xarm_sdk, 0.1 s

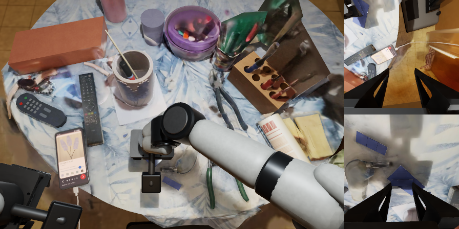R 431 85 24, 1 0 -100, 2 100 0, 48. L 308 287 193, -1 0 -100, -96 26 1, 60. Camera 308 68 638, 34 -6 -94, -3 -100 5
right.set_servo_cartesian([431.3, 84.6, 23.9, 179.9, 0.7, 178.7])
right.set_gripper_position(449)
left.set_servo_cartesian([307.8, 287.2, 192.8, 179.6, -0.1, -105.3])
left.set_gripper_position(564)

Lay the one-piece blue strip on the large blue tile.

right.set_servo_cartesian([430.3, 85.5, 20.5, 179.7, 0.6, 178.6])
right.set_gripper_position(408)
left.set_servo_cartesian([307.7, 287.4, 192.7, 179.5, -0.1, -105.4])
left.set_gripper_position(566)
